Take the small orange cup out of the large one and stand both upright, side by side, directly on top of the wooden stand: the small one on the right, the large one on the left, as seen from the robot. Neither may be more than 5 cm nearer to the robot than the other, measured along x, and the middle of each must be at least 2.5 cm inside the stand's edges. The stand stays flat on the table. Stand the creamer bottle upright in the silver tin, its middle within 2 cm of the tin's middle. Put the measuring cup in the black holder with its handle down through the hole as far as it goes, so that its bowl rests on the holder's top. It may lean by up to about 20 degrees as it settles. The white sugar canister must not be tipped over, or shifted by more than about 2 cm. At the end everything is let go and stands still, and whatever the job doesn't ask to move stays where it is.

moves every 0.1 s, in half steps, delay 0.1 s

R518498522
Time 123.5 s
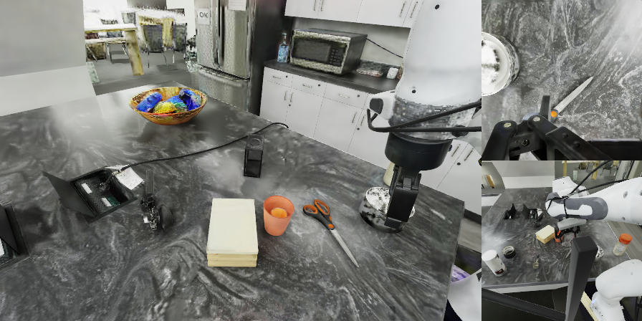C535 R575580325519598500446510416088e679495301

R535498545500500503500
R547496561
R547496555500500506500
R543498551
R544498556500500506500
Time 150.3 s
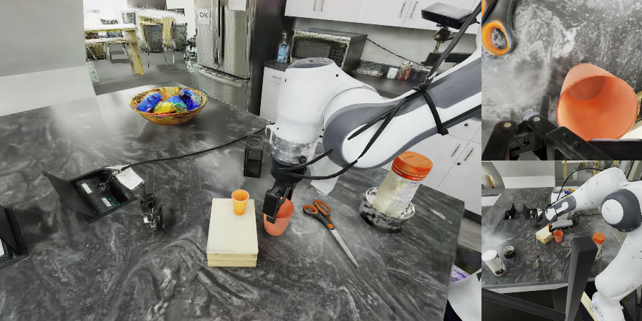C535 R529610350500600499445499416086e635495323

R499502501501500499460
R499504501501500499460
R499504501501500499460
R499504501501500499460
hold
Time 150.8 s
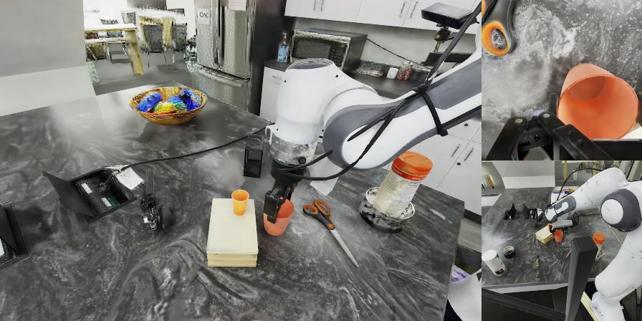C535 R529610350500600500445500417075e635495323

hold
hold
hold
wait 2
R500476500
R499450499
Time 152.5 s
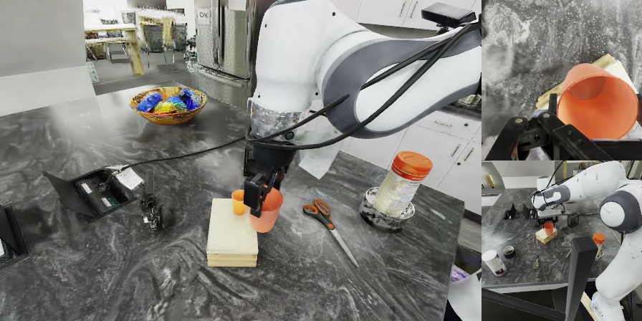C535 R516589335500600500445500417075e633496321

R464492489
R470494495
R467494498
R459496495
R473500497
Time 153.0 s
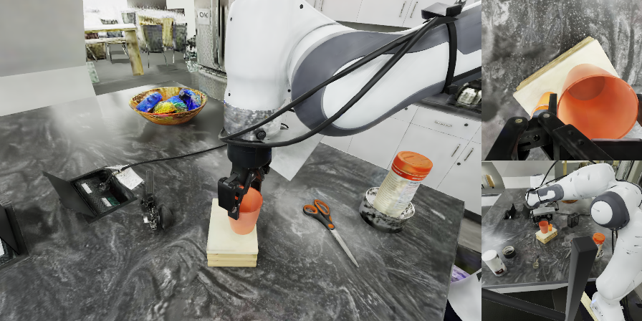C535 R505588333500600500445500417075e624499323

R484500499
R489500498
R484506497
R483506498
R486502498
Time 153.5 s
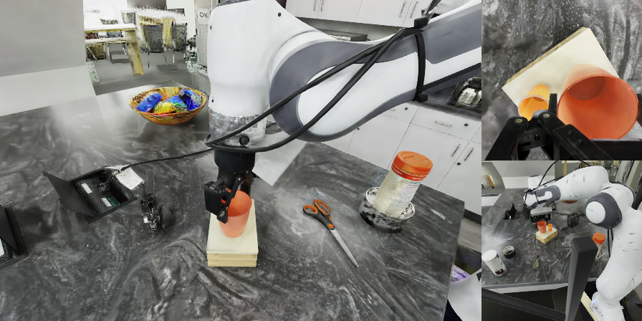C535 R501591333501600500445500417075e619502324

R489502498
R489504498
R490502499
R493498499
R499494499
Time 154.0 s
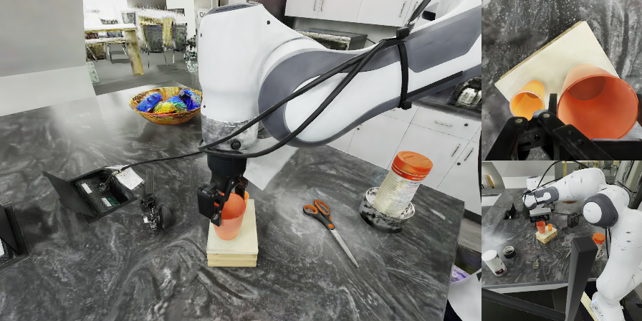C535 R498592333501600500445500417075e616504325

R499494499
R500494500
R500494500
R501496499
hold
hold
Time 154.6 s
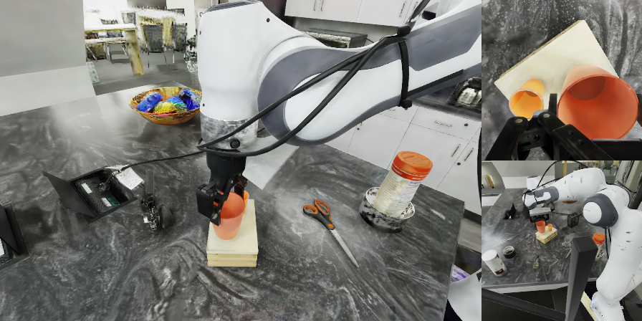C535 R498592332501600500445500417075e616504325

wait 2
R501506501
R501512501
R500516500
R499516499
R497514500
R497510500
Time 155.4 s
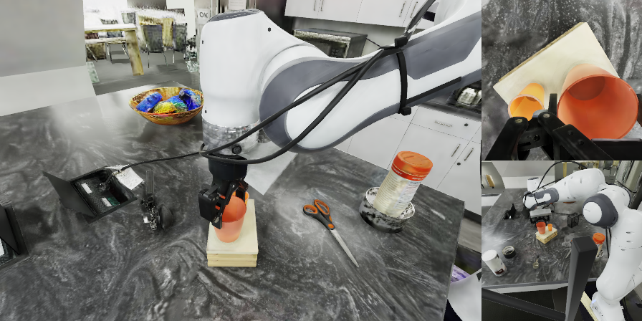C535 R498594332501600500445501417075e616504325

R497504500
R497502500499500501514
R497502500499500501513
R497502500499500501513
R499502499500500500507
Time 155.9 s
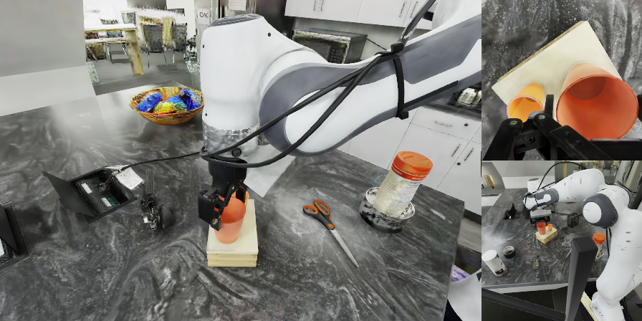C535 R498595333500600500445500417085e616504325

hold
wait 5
R501472499501502501500
R504444496503504503500
R523440477504504504500
R539460460506506505500
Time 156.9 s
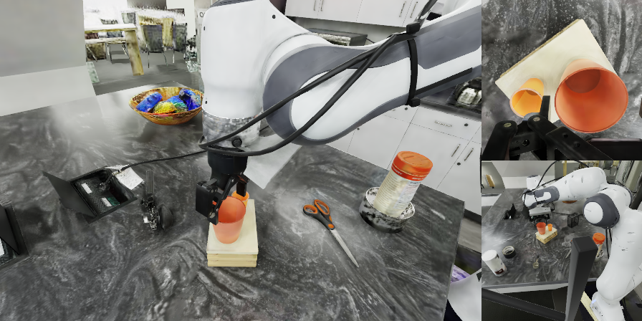C535 R498589332499600501443500418088e619502324

R547496448505506507473
R545508449506506508473
R544516454506506508476
R543518452507506507486
R544520451506508505500
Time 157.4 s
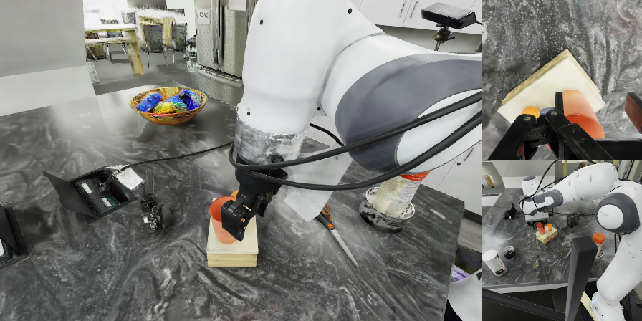C535 R509587319493600506439501421062e631496317

R543520452505508507500
R541518454506506508500
R544518454506506508500
R544518451506506508500
R544520454506506508500
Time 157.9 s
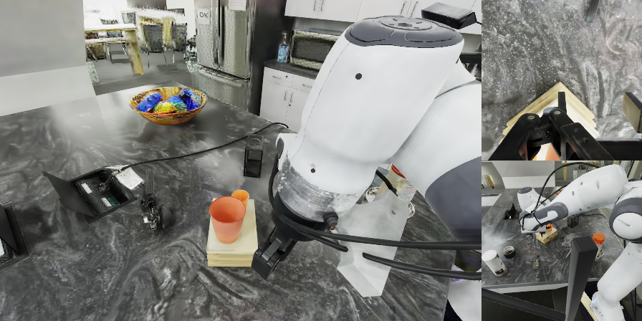C535 R519592305489599512434501425060e642493312

R543520455507506507500
R541520454506508505500
R541518454505508507500
R543518455506506508500
R544518454506506508500
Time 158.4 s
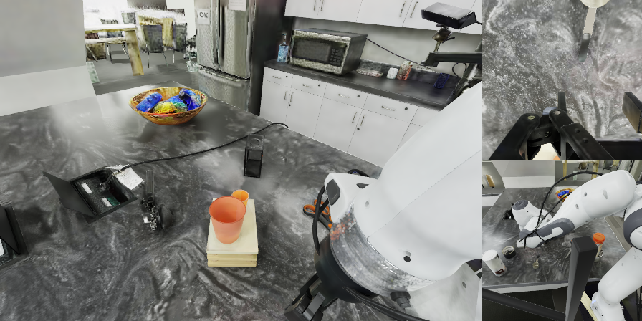C535 R530597293484597517429501429060e649492309

R543520452507506507500
R524512476504504504500
R520512480503504503500
R520512480502504504500
R528516469503504505500
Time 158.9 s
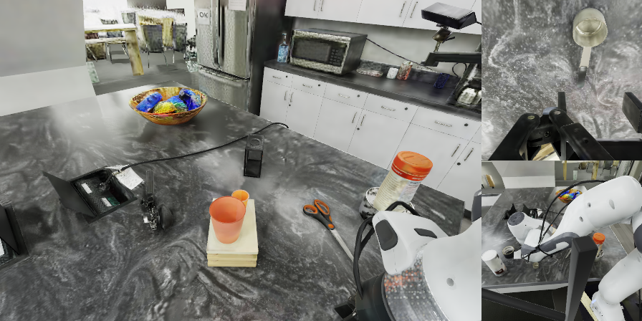C535 R538601284481596522426501432060e654492306

R517508483
R511508494
R508512494501502501500
R511516488
R509514490503502503500
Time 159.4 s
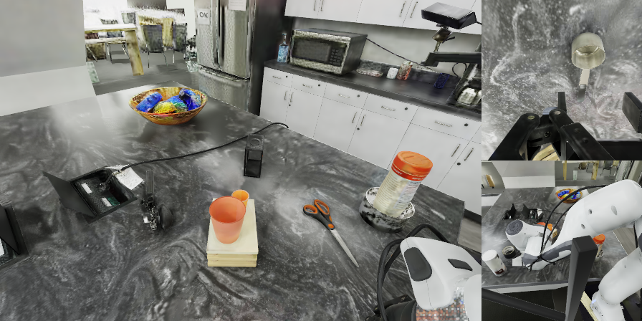C535 R542604279480595524425500434060e656492305

R505510494
R507512493503502503500
R507512493
R507510493
R503506497
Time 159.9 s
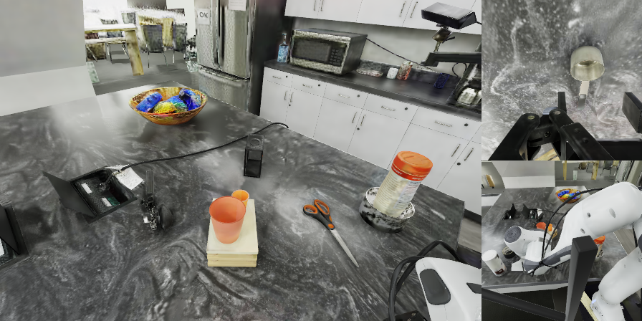C535 R544606277478594526424501435060e655492304

R500502500
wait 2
R501522501
R503542500
R503552497
R499540499
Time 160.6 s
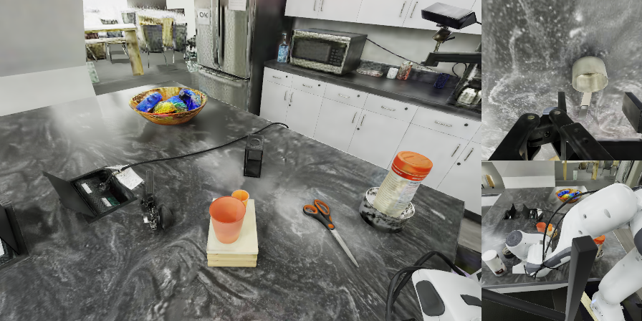C535 R545612276479594526424501435060e652492305

R500528500
R501524501
R501522501
R499518501
R500516500
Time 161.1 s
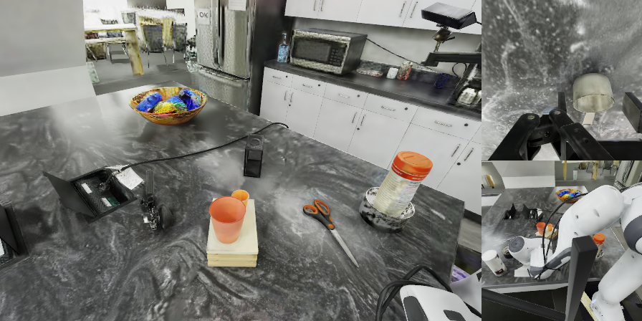C535 R545619276478594526424501435060e647493305

R500516500
R500514500
R499510501
R500506503499498501460
R501502501500500500460
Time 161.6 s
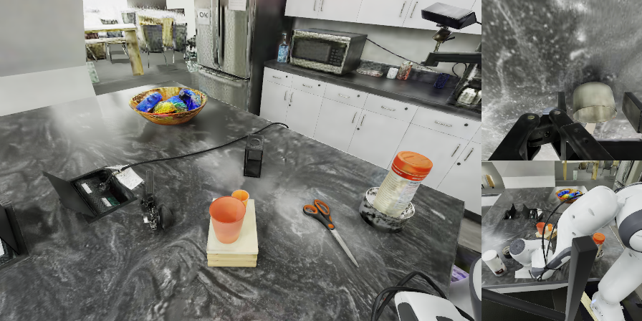C535 R544622276478594526424500435058e644493306

R503502503500500500460
R500500503501500501460
R500500500501500501460
R500502500500500500460
R500500500500500500460
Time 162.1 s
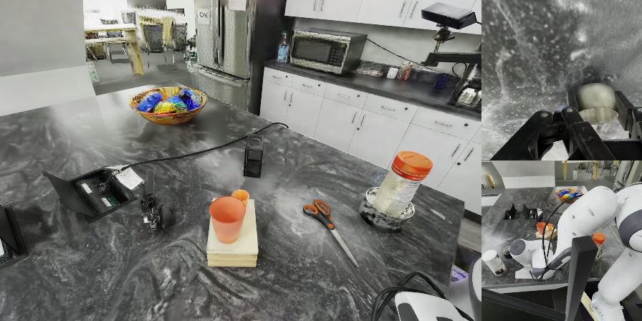C535 R544622276478594526424500435042e644493306

hold
hold
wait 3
R500472500497504500490
R500444500496508502490
R501424514493516502490
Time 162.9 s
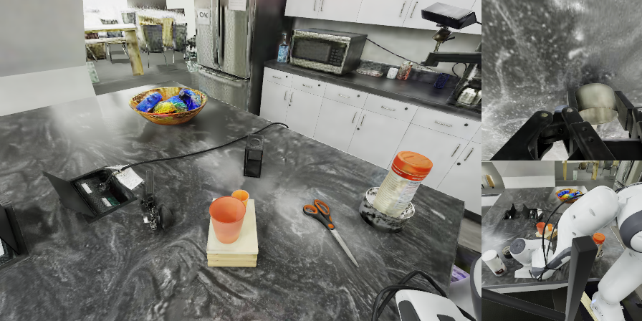C535 R544619276478594525423499436042e646493306

R506432524490524502490
R500450543487526502490
R499460552487524502490
R499468558487524502490
R499470561489526503490
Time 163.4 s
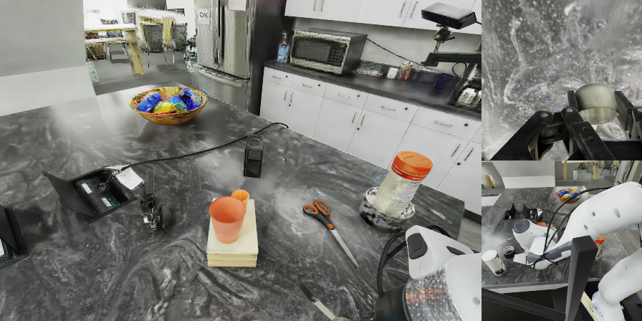C535 R543605285480596520411491456042e660492305

R498474562489526503490
R499478564488526505490
R499478564486524504490
R498478562488524505490
R496476561487524502490
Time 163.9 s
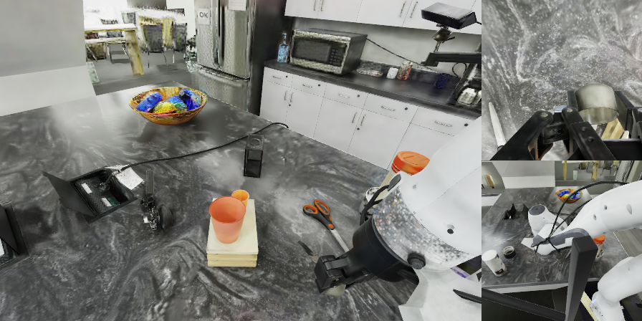C535 R542598302481597514403484480042e666492306

R499478561487524502490
R498476562487526502490
R498476562488526505490
R496476561489526503490
R496476561489524503490
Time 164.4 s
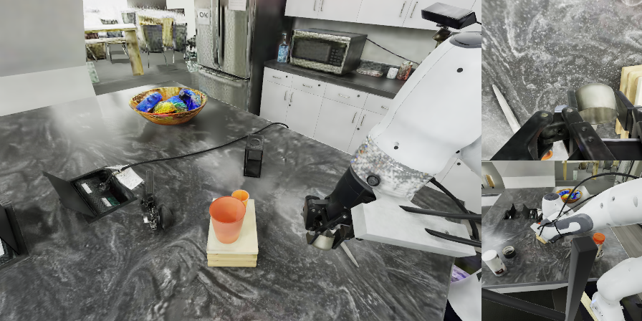C535 R541592319480598508402479506042e668492307

R496476561487524502490
R498478562486526504490
R498478562486526504490
R496478561489526503490
R495476560487524502490
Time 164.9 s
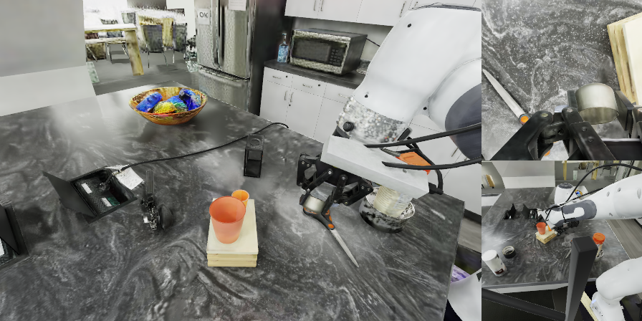C535 R541587335477597502408478532042e668492308

R494478561487524502490
R492478563486526504490
R495478563488526505490
R495478560487524502490
R495478563487524502490
